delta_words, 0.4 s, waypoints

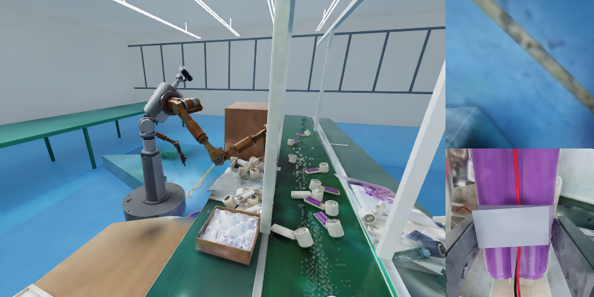R 282 553 1113, 9 99 5, -5 6 -100, 36. L -464 953 2085, 20 98 9, 44 0 -90, 84. Base. Head -52 62. Camera 614, 0 34 94, 100 0 0

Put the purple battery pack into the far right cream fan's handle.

R right 4 down 11 near 2 tipaway 0 close 36 L right 0 E500499
